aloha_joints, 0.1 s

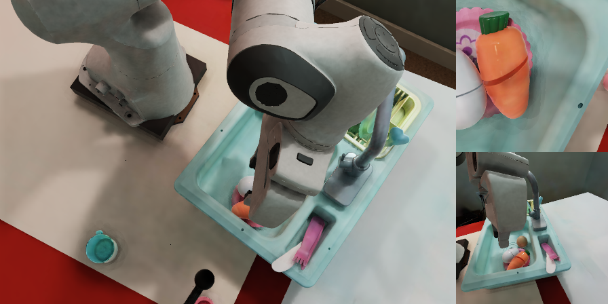R joints -29 -20 22 -171 -35 137 50, 260 -107 179, -22 -48 -85, 31 -86 40, 53. Camera 300 -257 828, -14 25 -96, 87 49 0
[-0.507, -0.345, 0.383, -2.983, -0.611, 2.400, 0.872, 0.68]

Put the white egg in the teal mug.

[-0.503, -0.298, 0.415, -2.957, -0.646, 2.407, 0.886, 0.68]
